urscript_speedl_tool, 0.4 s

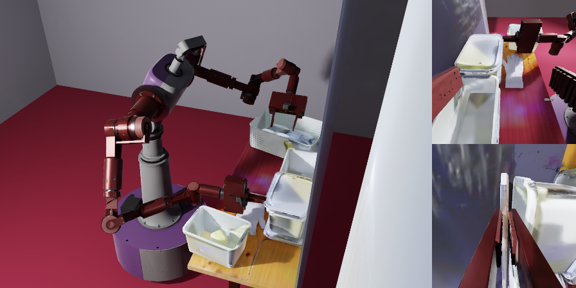R 190 1154 1287, 96 0 -27, 0 100 0, 6. L 298 1001 1609, -27 50 -83, -95 0 31, 90. Base. Head -19 51. Camera 1311, 0 56 83, 100 0 0

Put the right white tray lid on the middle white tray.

speedl(in_tool([-0.002, 0.005, 0.004, 0.00, -0.02, 0.01]), a=5) # right
rq_move(255) # right
speedl(in_tool([0.000, 0.000, 0.000, 0.00, 0.00, 0.00]), a=5) # left
rq_move(4) # left
set_base([0.000, 0.000, 0.000])
set_head([0.00, 0.00])
